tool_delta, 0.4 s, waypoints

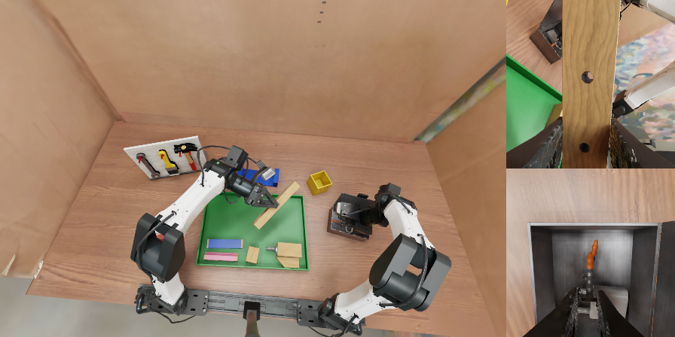R 379 831 221, -25 96 9, 27 -2 96, 13. L 71 662 238, 87 35 -33, 9 -79 -60, 39. Camera 881, 1 87 48, 100 -1 0

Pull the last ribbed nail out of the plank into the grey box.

R498498503502499501497 L500500500500500500461
